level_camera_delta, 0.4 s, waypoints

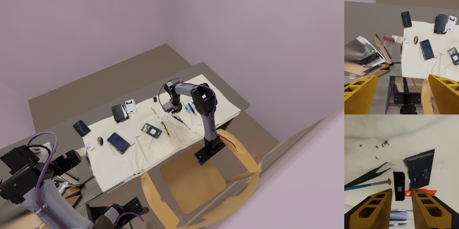R 25 917 607, -1 100 1, -47 -1 88, 31. L -453 629 141, -27 88 38, 80 -1 59, 93. Camera 939, 0 85 52, 100 0 0

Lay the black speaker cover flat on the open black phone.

R502508498499501499498 L500500500
